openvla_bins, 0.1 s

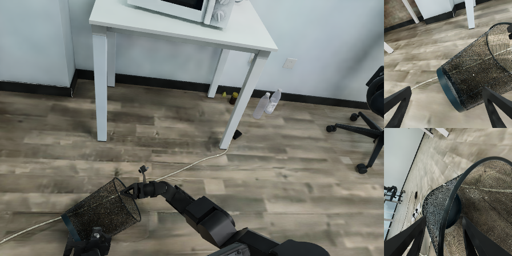R -291 280 1170, -99 13 5, 8 22 97, 48. L -378 379 955, -49 -40 78, 80 14 58, 99. Camera 1293, 21 -68 -70

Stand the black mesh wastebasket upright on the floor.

128 128 127 129 127 128 107 128 128 128 128 128 128 253
